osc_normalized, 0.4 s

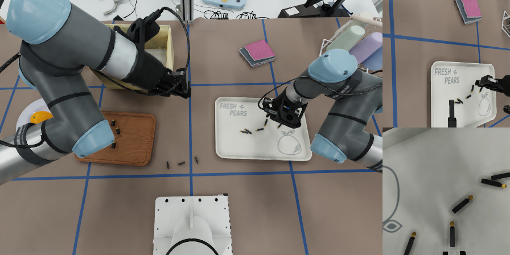R 422 -341 37, 0 0 -100, 46 89 0, 17. L 413 1 253, 3 -63 -78, -9 -78 62, 9. Camera 189 -7 648, 30 -1 -95, -3 -100 0

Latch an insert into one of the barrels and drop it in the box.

[0.000, 0.000, 0.000, 0.000, 0.000, 0.000, 0.60, 0.628, 0.402, -0.135, 0.406, -0.144, -0.166, 0.99]
